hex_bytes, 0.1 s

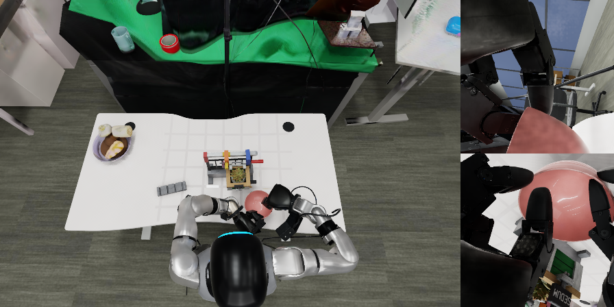R 151 954 213, -1 100 -1, -94 -1 33, 8, tips -8 80 125, 3 97 123, -44 50 62. L 109 984 174, 83 41 38, -21 -40 89, 4, tips -13 -83 122, -10 -95 122, -52 -47 58. Camera 1077, -2 91 42, 100 2 0

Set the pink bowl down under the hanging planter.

80680080A7FF80B808DB8800800800800800800800800800800800800800800800FFF800800800800800800800800800
